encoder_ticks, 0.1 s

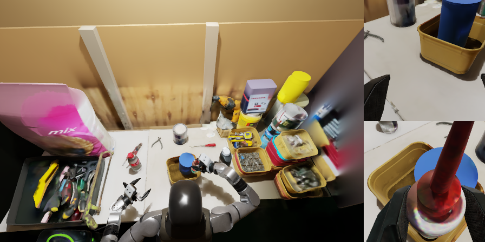R joints -44 -65 16 -27 72 52 18, 291 -56 197, 42 75 -51, 87 -50 -2, 42. L joints 53 59 29 -22 -57 -15 -45, 184 222 155, 74 -61 -26, -63 -77 1, 82. Camera -86 24 1065, 62 0 -78, 1 -100 1
1551,1308,2232,1744,2867,2644,2253,42,2646,2717,2376,1802,1405,1874,1537,82

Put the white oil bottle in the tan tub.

1606,1331,2270,1752,2787,2586,2275,30,2646,2717,2376,1802,1405,1874,1537,82
